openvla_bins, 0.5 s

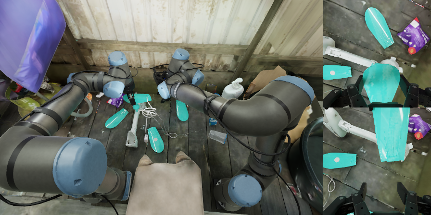R -8 -59 1018, -36 63 69, -33 -77 54, 67. L -171 -49 967, 3 51 86, -33 -81 49, 75. Camera 983, -1 -52 -86

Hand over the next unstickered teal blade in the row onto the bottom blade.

143 129 136 139 121 92 196 106 134 133 137 126 89 103
